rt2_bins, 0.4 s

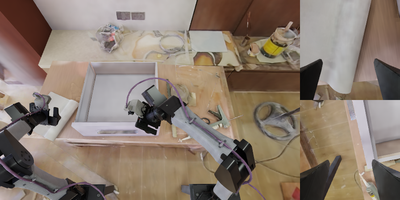R 292 -3 268, 4 49 -87, 97 -23 -9, 70. L 384 541 150, 70 -4 -71, -18 -98 -12, 86. Camera 63 0 977, 45 -1 -89, 0 -100 1

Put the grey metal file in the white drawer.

0 138 95 127 129 127 91 49 110 151 104 119 147 117 1
